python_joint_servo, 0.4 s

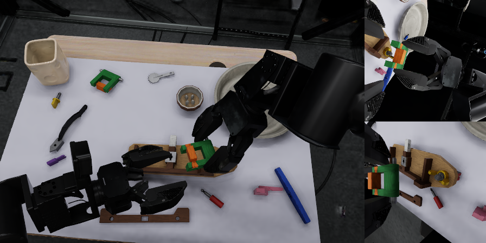R joints -83 -42 80 -113 139 -47 -65, 350 -6 163, -34 48 -81, -92 -34 18, 55. L joints -32 81 -75 -136 70 -10 -7, 317 38 165, 41 -89 -20, -80 -46 39, 75. Camera 155 21 759, 41 3 -91, 7 -100 0
right.servo_j([-1.453, -0.733, 1.405, -1.967, 2.429, -0.818, -1.139])
right.gripper.move(0.055)
left.servo_j([-0.555, 1.408, -1.302, -2.372, 1.229, -0.180, -0.122])
left.gripper.move(0.075)

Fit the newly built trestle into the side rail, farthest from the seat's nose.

right.gripper.move(0.013)
left.servo_j([-0.545, 1.378, -1.296, -2.285, 1.133, -0.257, -0.217])
left.gripper.move(0.076)
